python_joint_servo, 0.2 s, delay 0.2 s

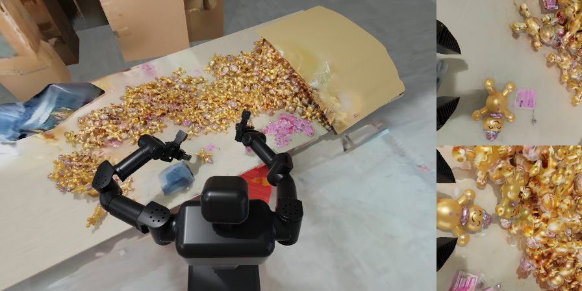R joints -63 -12 65 -47 -90 21 -50, 714 -156 46, 69 -20 -70, -29 -96 -2, 69. L joints -76 63 -80 -108 94 58 17, 485 215 96, 38 -28 -88, -59 -80 0, 55. Camera -180 15 1346, 50 1 -87, -1 -100 -1
right.servo_j([-1.096, -0.210, 1.129, -0.826, -1.575, 0.367, -0.864])
right.gripper.move(0.069)
left.servo_j([-1.324, 1.097, -1.388, -1.892, 1.634, 1.019, 0.288])
left.gripper.move(0.055)

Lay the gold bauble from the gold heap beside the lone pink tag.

right.servo_j([-1.111, -0.121, 1.158, -0.625, -1.538, 0.330, -0.751])
right.gripper.move(0.065)
left.gripper.move(0.056)
